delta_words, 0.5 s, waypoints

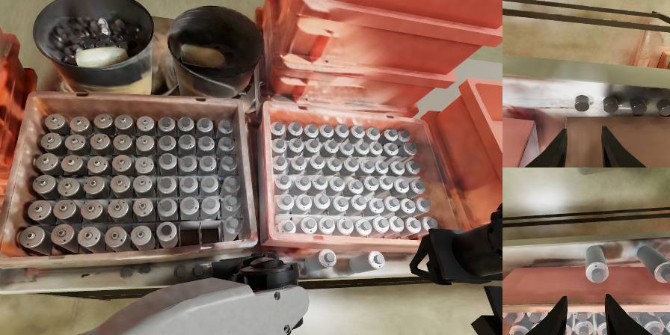R 369 425 59, 0 100 -7, -100 0 1, 31. L 82 536 53, -3 98 20, -99 0 -15, 28. Camera 602, 18 88 44, 98 -20 0

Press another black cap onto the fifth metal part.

R right 0 open 1 L right 3 down 36 away 1 tipnear 1 cw 1 open 2
